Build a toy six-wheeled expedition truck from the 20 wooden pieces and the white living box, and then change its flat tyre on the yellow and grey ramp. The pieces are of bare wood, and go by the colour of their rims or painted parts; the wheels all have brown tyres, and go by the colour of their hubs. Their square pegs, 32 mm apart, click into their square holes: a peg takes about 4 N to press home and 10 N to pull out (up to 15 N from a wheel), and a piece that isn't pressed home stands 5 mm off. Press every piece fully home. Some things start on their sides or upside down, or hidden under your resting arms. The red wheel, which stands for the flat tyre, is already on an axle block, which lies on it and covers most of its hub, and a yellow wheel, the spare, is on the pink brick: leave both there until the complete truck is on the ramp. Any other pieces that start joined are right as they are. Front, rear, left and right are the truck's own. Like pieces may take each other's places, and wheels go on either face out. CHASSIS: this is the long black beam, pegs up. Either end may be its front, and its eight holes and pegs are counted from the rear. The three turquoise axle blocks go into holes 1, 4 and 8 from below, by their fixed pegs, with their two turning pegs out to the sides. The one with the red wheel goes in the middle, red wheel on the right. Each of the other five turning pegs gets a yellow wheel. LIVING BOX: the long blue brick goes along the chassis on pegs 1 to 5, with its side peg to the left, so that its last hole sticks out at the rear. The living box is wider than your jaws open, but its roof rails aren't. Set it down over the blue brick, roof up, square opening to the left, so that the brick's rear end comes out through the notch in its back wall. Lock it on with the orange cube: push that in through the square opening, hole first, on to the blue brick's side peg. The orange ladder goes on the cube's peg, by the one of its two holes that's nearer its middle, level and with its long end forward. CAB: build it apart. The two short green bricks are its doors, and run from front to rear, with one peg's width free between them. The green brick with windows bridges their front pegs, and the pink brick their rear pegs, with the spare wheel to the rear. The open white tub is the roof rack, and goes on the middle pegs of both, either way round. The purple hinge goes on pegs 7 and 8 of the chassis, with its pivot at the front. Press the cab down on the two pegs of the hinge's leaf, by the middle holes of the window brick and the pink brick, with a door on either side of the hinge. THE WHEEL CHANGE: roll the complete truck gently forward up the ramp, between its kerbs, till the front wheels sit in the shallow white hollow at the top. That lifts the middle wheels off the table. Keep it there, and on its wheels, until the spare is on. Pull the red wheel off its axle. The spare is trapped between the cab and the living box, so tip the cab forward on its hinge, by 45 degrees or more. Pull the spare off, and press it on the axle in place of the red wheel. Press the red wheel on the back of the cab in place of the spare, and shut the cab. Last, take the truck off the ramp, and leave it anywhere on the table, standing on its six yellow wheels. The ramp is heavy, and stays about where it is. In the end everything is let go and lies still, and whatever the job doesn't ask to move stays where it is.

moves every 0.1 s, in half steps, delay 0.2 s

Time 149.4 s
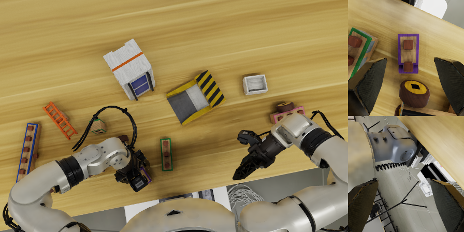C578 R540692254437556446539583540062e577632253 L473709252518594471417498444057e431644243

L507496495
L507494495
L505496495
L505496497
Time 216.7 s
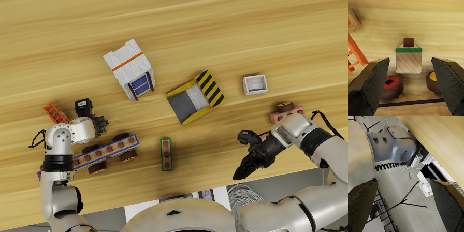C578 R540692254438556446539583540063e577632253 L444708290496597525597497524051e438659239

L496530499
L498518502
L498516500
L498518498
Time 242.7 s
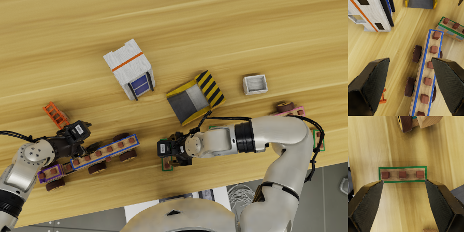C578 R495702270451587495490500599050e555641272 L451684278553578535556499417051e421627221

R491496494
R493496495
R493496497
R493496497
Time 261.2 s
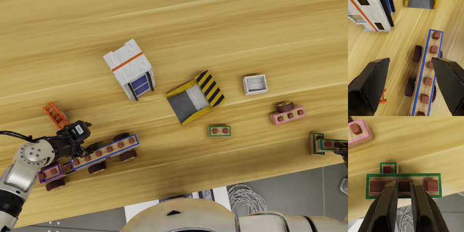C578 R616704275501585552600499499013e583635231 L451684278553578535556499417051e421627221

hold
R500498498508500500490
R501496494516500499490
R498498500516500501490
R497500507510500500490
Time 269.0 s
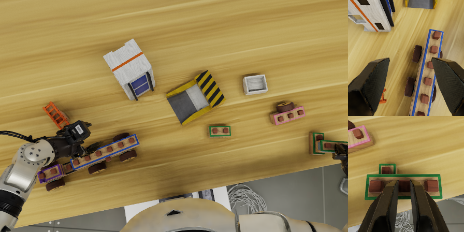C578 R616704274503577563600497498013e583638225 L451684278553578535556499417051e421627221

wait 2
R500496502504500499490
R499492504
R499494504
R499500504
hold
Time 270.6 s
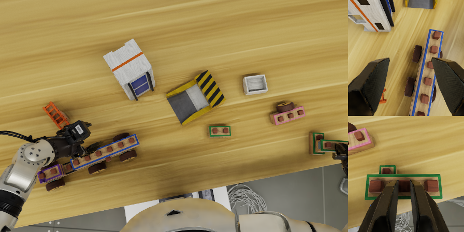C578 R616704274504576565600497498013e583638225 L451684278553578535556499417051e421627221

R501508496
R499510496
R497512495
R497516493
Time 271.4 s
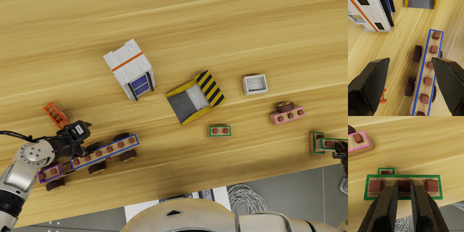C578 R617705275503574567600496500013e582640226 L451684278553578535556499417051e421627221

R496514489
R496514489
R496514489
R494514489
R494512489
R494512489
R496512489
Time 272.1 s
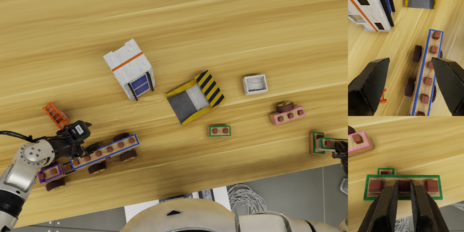C578 R617705276504574568600496499013e582641226 L451684278553578535556499417051e421627221

R496512489
R494512489
R494512489
R496500491
R498488491
R496492491
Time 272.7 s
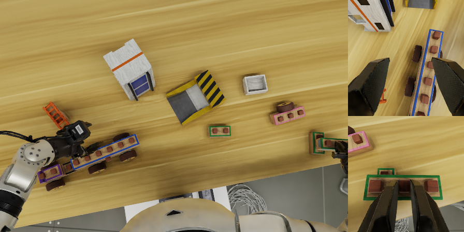C578 R616705275504574567600496499013e583640225 L451684278553578535556499417051e421627221

R497494504
R500492510
R503494507
R501494506
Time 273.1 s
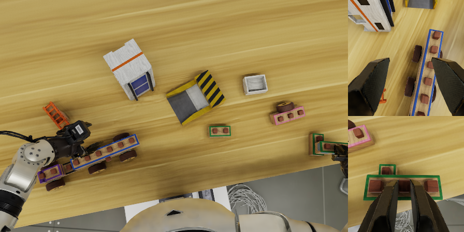C578 R616705273503576565600497498013e583638225 L451684278553578535556499417051e421627221

R503494507
R501494506
R501494506
R502496502
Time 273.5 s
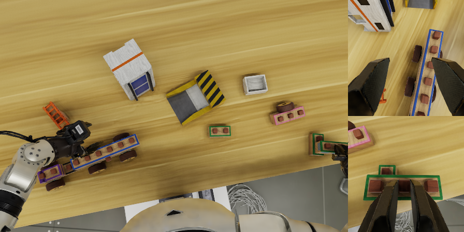C578 R616704274503576565600497498013e583638225 L451684278553578535556499417051e421627221

hold
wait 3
R499498496507500497490
R498496489513500496490
R496494487517500495490
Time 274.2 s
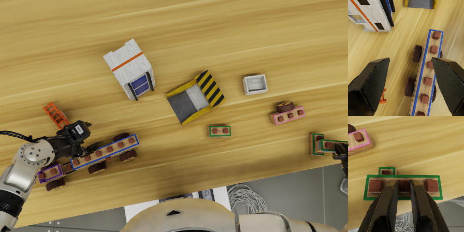C578 R616704274504575566600497498013e583638225 L451684278553578535556499417051e421627221

R495498495513502496490
R496502501506502499490
R498504502
R501504496
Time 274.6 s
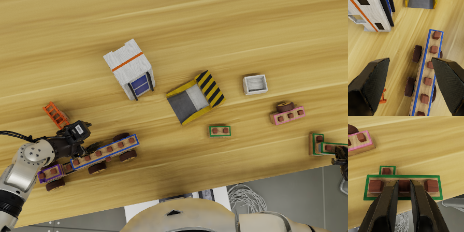C578 R615703273506570572600494498013e582639222 L451684278553578535556499417051e421627221

R501506494
R499506494
R499506494
R499504496
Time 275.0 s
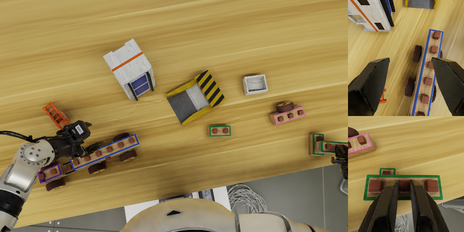C578 R616703273506569572600494497013e582639222 L451684278553578535556499417051e421627221

R499504496
R499502496
hold
hold
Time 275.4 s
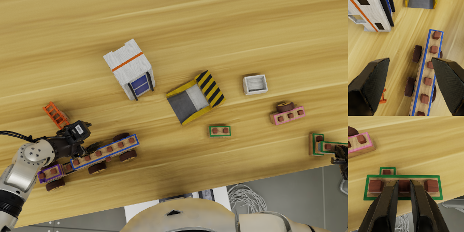C578 R616703273506569572600495497013e582639221 L451684278553578535556499417051e421627221

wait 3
R502502500
R502504498
R503506496
R501510496
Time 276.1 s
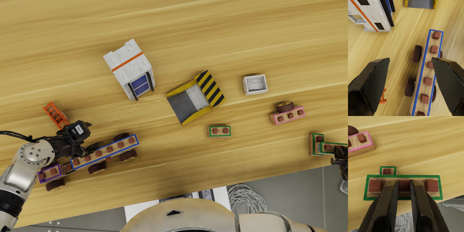C578 R616704272506569572600495496013e582639221 L451684278553578535556499417051e421627221

R500508500
R500508500
R500510498
R500510498
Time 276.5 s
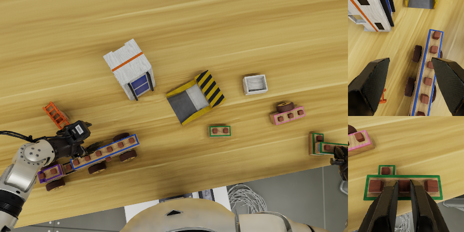C578 R616705272506569572600496496013e582641222 L451684278553578535556499417051e421627221

R500506500
hold
hold
hold
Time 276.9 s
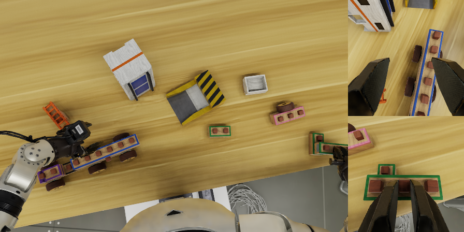C578 R616706272506569572600496496013e582642222 L451684278553578535556499417051e421627221

hold
hold
hold
hold
hold
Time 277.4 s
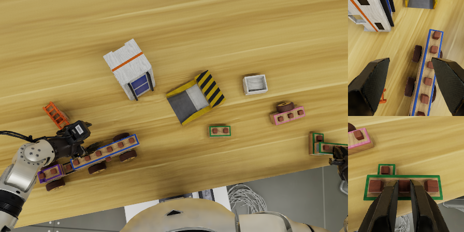C578 R616706272506569572600495497013e582642222 L451684278553578535556499417051e421627221

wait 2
R499510496
R497518495
R498522489496500501490
R497522485493500503490
R495522483491502502490
R495520483493504503490
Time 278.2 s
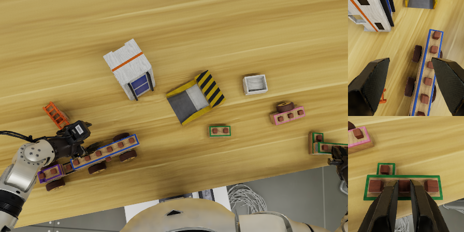C578 R616707273505568573600495498013e581644222 L451684278553578535556499417051e421627221

R495520485493504503490
R500508492496504501490
R500496498498502502490
hold
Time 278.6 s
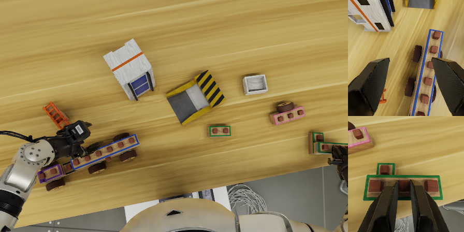C578 R616707273506568573600494498013e581644223 L451684278553578535556499417051e421627221

hold
hold
hold
hold
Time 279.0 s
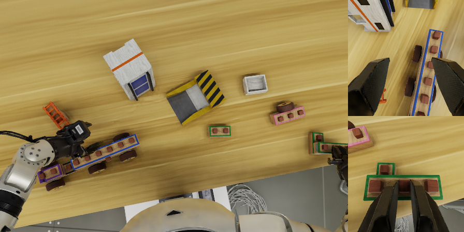C578 R616707273506569572600494497013e581643222 L451684278553578535556499417051e421627221

hold
hold
hold
R494476501500496498490
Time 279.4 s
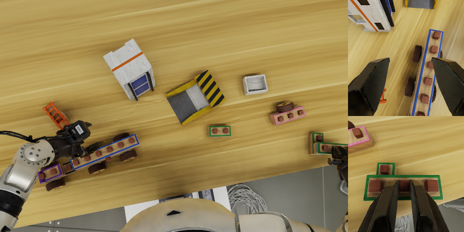C578 R616707272506569572600495497013e582641222 L451684278553578535556499417051e421627221

R485450501500490498490
R463452513504474501490
R444464536512462502490
R437482531510456500490
R437486520507454497490
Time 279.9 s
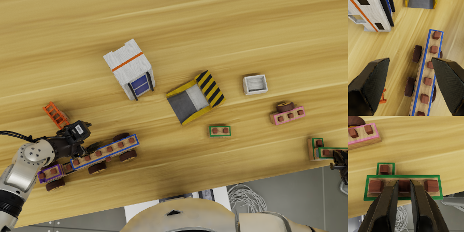C578 R612702270499572569600496506013e583636220 L451684278553578535556499417051e421627221

R436490514504454499490
R436490514504454499490
R436490514504452499490
R434490516504452499490
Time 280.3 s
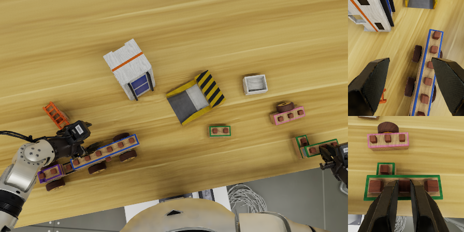C578 R602701273481571568595496531013e583635221 L451684278553578535556499417051e421627221

R434490516504452499490
R432490513504452499490
R433492511504452501490
R433492511504452501490
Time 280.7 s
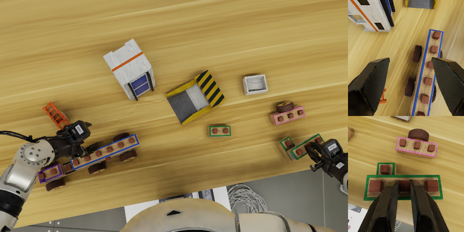C578 R591700274464572560583496555013e583634223 L451684278553578535556499417051e421627221

R435492512504454501490
R435492510504454501490
R433490510504452501490
R433490508504452501490
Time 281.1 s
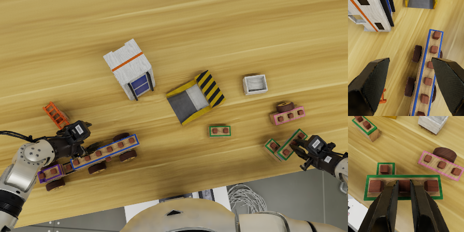C578 R579700276447571546563497578013e583635226 L451684278553578535556499417051e421627221

R433492508504452501490
R433492508504452501490
R435492508504452501490
R436494504502454500490
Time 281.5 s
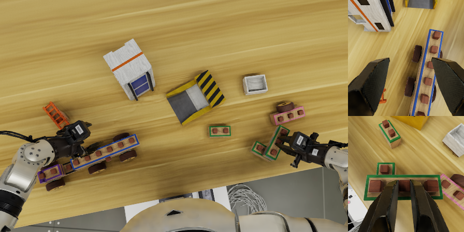C578 R569699278437571532543497590013e583635230 L451684278553578535556499417051e421627221

R456494504502470500490
R459496502502472502490
R458494506504472503490
R457490510506470503490
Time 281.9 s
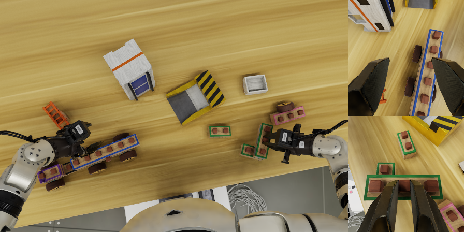C578 R560699278432571516521498598013e583637233 L451684278553578535556499417051e421627221

R473492505504480501490
R475494505504482503490
R472492507506484503490
R471490511506484503490
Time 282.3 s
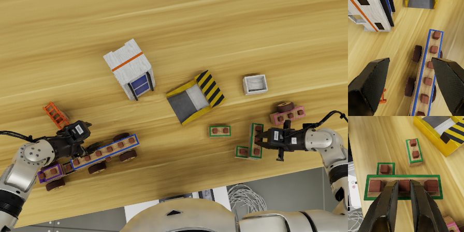C578 R555699278430571506507499600013e582639236 L451684278553578535556499417051e421627221

R474490509506484501490
R473490511506484503490
R474490509506482503490
R478490510506486503490
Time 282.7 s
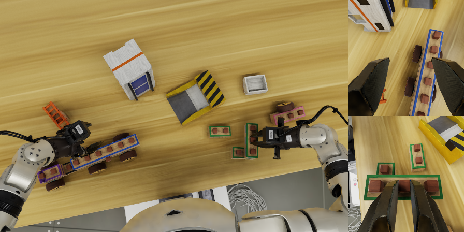C578 R551699278430571500499499600013e582640237 L451684278553578535556499417051e421627221

R486492510506490501490
R488492508506494503490
R488490510506496503490
R490490512507496503490
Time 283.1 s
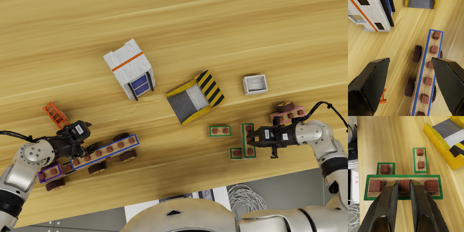C578 R550699278430571497494499600013e581641238 L451684278553578535556499417051e421627221

R490490512507496503490
R490488512507496503490
R494492509506498503490
R495494505
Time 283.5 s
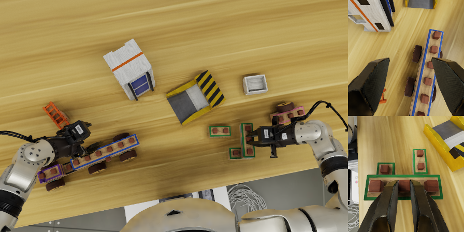C578 R549699279429571497494498600013e581641239 L451684278553578535556499417051e421627221

R497494506
R497496504
R499496504
hold
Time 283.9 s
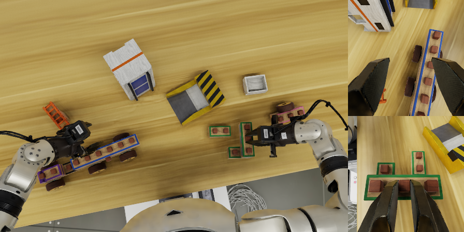C578 R548698279429570497493497600013e581641239 L451684278553578535556499417051e421627221

hold
hold
hold
R482504501
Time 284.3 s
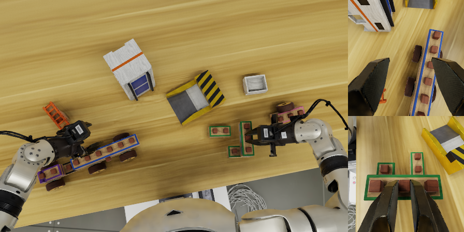C578 R548698280428570497493496600013e581641239 L451684278553578535556499417051e421627221

R462508499
R466508496
R469512492498500500490
R468512496
R467512494
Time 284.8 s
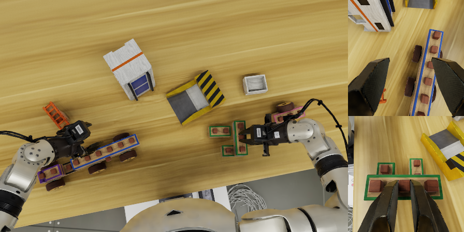C578 R543698280428569498493496600013e581642239 L451684278553578535556499417051e421627221

R479510494
R483512493
R485514495
R485516495500498500490
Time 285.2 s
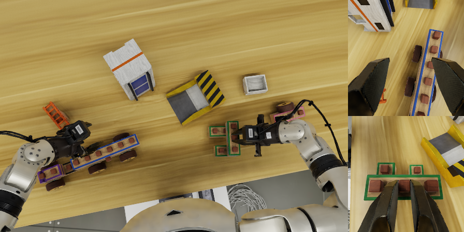C578 R539699280428569499494495600013e580643239 L451684278553578535556499417051e421627221

R489514494
R493516495
R497518495
R499520496
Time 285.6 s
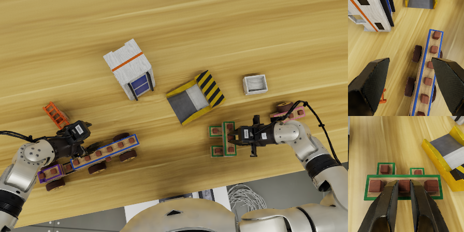C578 R537701280427569499494495600013e580644240 L451684278553578535556499417051e421627221

R501514496
R499508496
R499504494
R497504493
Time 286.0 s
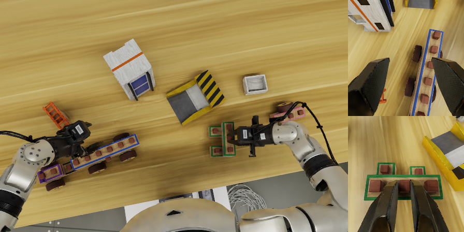C578 R537703280428569499494495600013e579646240 L451684278553578535556499417051e421627221

R497504493
R497504493
R497504495
R497502495
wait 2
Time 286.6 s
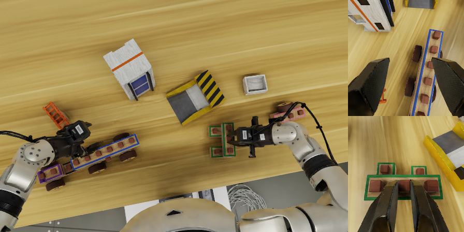C578 R537703279428569498493495600013e579646240 L451684278553578535556499417051e421627221

hold
hold
R504500499500502498490
R504498499
R502502500
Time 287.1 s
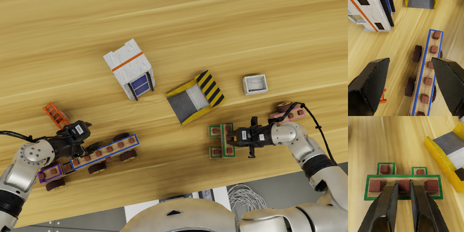C578 R536703279428569498493495600013e579646240 L451684278553578535556499417051e421627221

R501502504
R501504504
hold
hold
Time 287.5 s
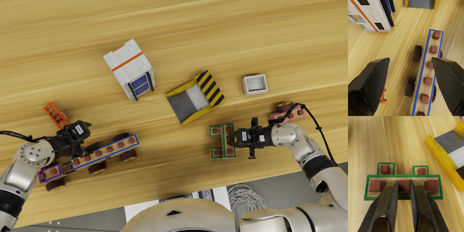C578 R537704279428570499494495600013e579646239 L451684278553578535556499417051e421627221

hold
hold
hold
hold
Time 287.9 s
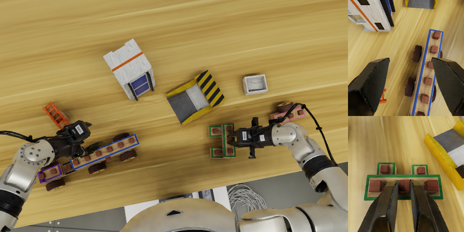C578 R537704279428570499494495600013e579646239 L451684278553578535556499417051e421627221

R498498500
hold
R498500498
R502506498
R502508498
R502508500
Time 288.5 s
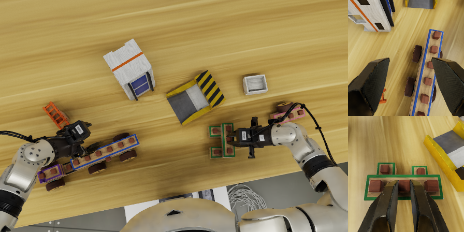C578 R537704279428569499494495600013e579646239 L451684278553578535556499417051e421627221

R500508500
R500510500
R500506500
hold
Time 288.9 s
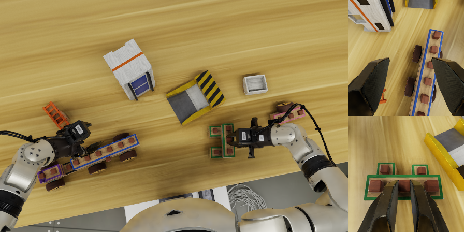C578 R537705279428570499494495600013e579647239 L451684278553578535556499417051e421627221

hold
hold
R502510498498500500490
R505522495496500497490
R508530489495502495490
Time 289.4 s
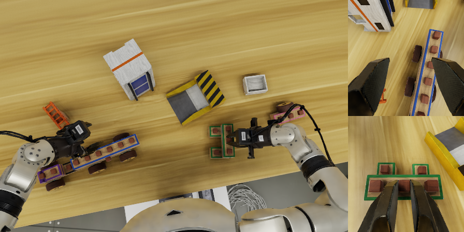C578 R537706279428570499494495600013e579648240 L451684278553578535556499417051e421627221

R513534484493502493490
R513530484491502492490
R513528486491504492490
R513526484492504490490
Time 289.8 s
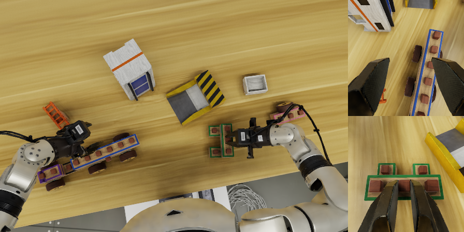C578 R536707279427568499493494600013e578649240 L451684278553578535556499417051e421627221

R506510491495504495490
R500496498498502498490
R503496496
R503498496
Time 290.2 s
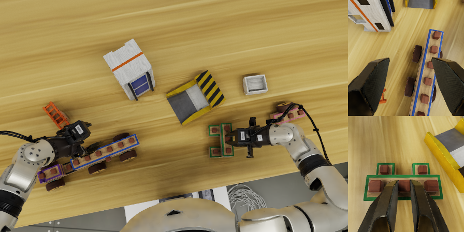C578 R536707280427569499493494600013e578649240 L451684278553578535556499417051e421627221

R505500497
hold
hold
hold
